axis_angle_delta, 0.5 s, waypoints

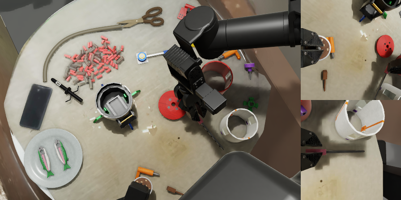R 221 -191 55, -46 -1 -89, -2 100 0, 14. L 155 73 93, 24 -45 -86, -87 -50 2, 9. Camera 182 20 1005, 17 -13 -98, -61 -79 0

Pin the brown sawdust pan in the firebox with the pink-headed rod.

right position: 0.1 0.0 0.0; rotation: -0.52 -0.68 -0.52 0.1; gripper: 0.0
left position: 18.4 -6.8 6.8; rotation: -0.08 -0.06 -1.00 24.0; gripper: 0.0
